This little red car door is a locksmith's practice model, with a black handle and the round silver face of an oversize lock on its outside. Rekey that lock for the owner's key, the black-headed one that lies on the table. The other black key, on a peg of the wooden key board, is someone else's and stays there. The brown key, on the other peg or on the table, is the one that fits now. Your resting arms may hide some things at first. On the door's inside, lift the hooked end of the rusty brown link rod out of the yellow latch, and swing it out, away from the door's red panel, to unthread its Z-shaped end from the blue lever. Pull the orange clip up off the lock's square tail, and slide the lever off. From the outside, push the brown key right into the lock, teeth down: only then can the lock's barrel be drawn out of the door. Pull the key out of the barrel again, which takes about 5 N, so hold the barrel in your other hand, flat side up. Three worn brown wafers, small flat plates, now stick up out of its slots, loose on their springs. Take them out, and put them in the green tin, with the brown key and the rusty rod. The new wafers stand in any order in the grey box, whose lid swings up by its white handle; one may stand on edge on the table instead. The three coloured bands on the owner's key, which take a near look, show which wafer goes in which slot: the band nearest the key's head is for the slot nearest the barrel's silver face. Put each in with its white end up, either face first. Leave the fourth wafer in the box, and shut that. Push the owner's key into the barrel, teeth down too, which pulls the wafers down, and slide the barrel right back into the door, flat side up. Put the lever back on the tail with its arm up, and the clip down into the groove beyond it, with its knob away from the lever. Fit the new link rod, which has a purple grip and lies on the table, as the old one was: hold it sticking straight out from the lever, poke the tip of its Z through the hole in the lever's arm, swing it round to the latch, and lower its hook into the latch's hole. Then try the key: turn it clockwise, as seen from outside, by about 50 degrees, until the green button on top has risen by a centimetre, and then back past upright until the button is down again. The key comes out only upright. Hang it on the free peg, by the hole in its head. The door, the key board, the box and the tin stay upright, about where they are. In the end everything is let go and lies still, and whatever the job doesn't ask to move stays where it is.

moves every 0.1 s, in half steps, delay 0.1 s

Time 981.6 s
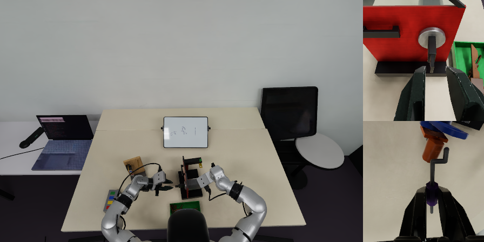C549 R539721349507595529457476587012e567680302 L487722338586550511514499401021e431691291

R499492508e498486500 L507506509
R500492506e498486500 L495496508
L495494508
L495494508
L495494508
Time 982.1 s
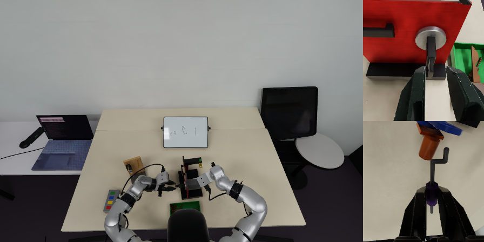C549 R539721350507595531457475587012e567679302 L490724338586550510514496401021e433693292

L496496506
L498496504
L498496504
L498496502
hold
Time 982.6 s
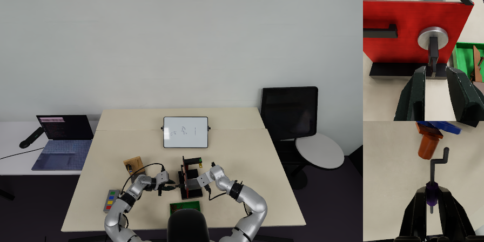C549 R539720350507595531457475587012e567679302 L489724339585551511514497401021e433692293

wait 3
L510504501
L518510501502502498500
L526514502
L528516502504502498500
L524520502
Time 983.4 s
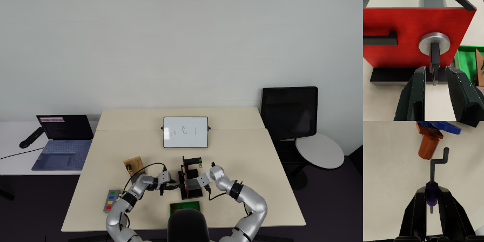C549 R539720350507595531457475587012e567679302 L492724340586549512514500401021e434693293

L524522500502502500500
L526522498
L526522500502500500500
L516518497
L508514497
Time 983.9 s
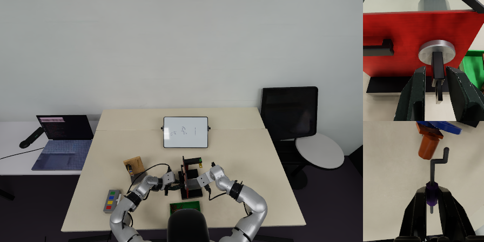C549 R539720350507595531457475587012e567679302 L497727341586549513514503401021e437695295

L504508494498502500479
L504508494498502500479
L502508496498500500490
L502506498498500500490
L502506498498500502490
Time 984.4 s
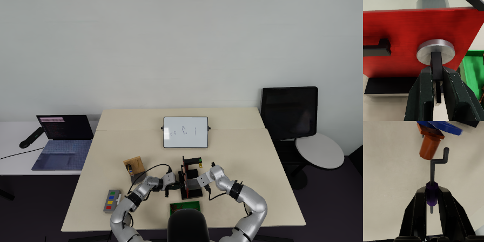C549 R539720350507595531457475587012e567679302 L497727340587549513513503401011e437696295

L502506498
L502506498
L502506498
L502506498
L502506498
L502506498
L502506498
L502504498
R496500498 L500504496
R492500495502500498490 L498502496
R490500493 L498502496
R488500493504498496490 L498502496
R490500497e496486502 L498502496
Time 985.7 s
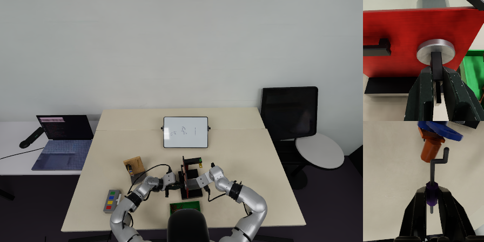C549 R538720349508594532458474587012e566678302 L497727340586549513513503401011e437696295

R492500499e496486502 L498502496
R496504498 L498502496
R502508496
hold
hold
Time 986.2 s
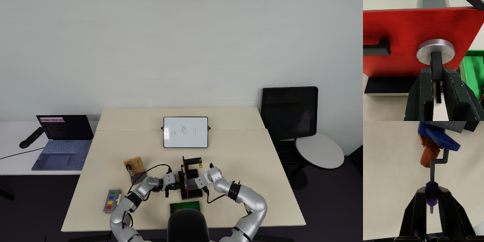C549 R537720349508594533456473586012e566677303 L497727340586549513514503401011e437696295

hold
R496502498
R490502495
R486502493498500500490
R485500491
R488498495e492486503
R494500498e494486502
R496504498
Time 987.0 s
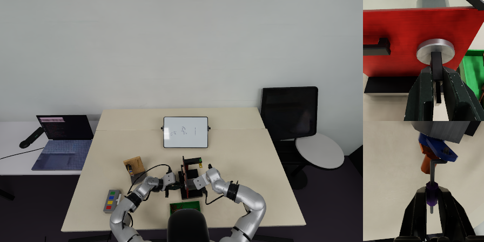C549 R535720348508594533456473586011e565676303 L497727340586549513514503401011e437696295

R500506498
hold
hold
hold
R496498504500488500490
R494498506502474498490
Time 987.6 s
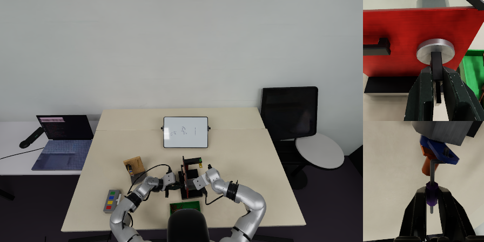C549 R535720347508594533456474586012e565675303 L497727340586549513514503401011e437696295

R491498507502464496490
R491500507504462494490
R489498509506460494490
R489498511506460494490
R489498511507460492490
